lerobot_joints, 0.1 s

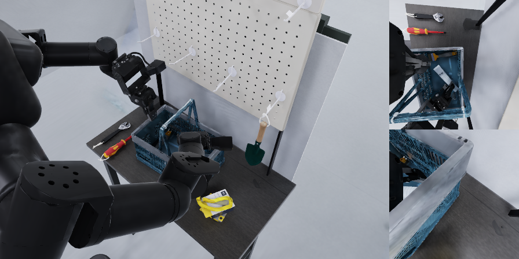R joints -50 -9 87 -46 -149 -5 -41, 540 -39 47, 31 15 -94, -69 -64 -33, 53. L joints -55 39 -69 -81 138 46 60, 475 131 204, 12 -23 -96, 7 -97 24, 0. Camera 3 -508 1013, 49 45 -75, 67 -74 0
{"right_j1.pos": -50.3, "right_j2.pos": -9.5, "right_j3.pos": 87.1, "right_j4.pos": -45.9, "right_j5.pos": -148.8, "right_j6.pos": -4.8, "right_j7.pos": -41.4, "right_grip.pos": 50, "left_j1.pos": -55.4, "left_j2.pos": 39.4, "left_j3.pos": -69.4, "left_j4.pos": -80.7, "left_j5.pos": 138.2, "left_j6.pos": 45.7, "left_j7.pos": 59.8, "left_grip.pos": 0}

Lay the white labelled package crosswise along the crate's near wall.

{"right_j1.pos": -50.3, "right_j2.pos": -6.7, "right_j3.pos": 87.4, "right_j4.pos": -40.2, "right_j5.pos": -149.2, "right_j6.pos": -2.3, "right_j7.pos": -39.8, "right_grip.pos": 49, "left_j1.pos": -55.4, "left_j2.pos": 39.4, "left_j3.pos": -69.4, "left_j4.pos": -80.7, "left_j5.pos": 138.2, "left_j6.pos": 45.7, "left_j7.pos": 59.8, "left_grip.pos": 0}
